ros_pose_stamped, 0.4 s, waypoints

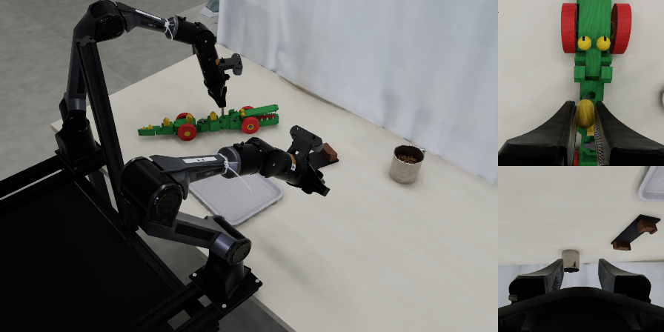R 255 -313 179, 70 -4 -71, 6 100 0, 43. L 385 138 102, 17 -12 -98, -59 -80 -1, 15. Camera -424 -796 967, 52 52 -68, 71 -70 0
right_pose: {position: {x: 0.2548, y: -0.3135, z: 0.1791}, orientation: {x: 0.027, y: 0.925, z: -0.009, w: 0.379}}
right_gripper: {position: 0.0432}
left_pose: {position: {x: 0.3855, y: 0.1379, z: 0.1016}, orientation: {x: 0.945, y: -0.311, z: 0.098, w: 0.030}}
left_gripper: {position: 0.0154}

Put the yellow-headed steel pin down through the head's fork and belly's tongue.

right_pose: {position: {x: 0.2549, y: -0.3134, z: 0.1792}, orientation: {x: 0.027, y: 0.925, z: -0.009, w: 0.380}}
right_gripper: {position: 0.0441}
left_pose: {position: {x: 0.3811, y: 0.1284, z: 0.1172}, orientation: {x: 0.944, y: -0.312, z: 0.104, w: 0.019}}
left_gripper: {position: 0.0000}
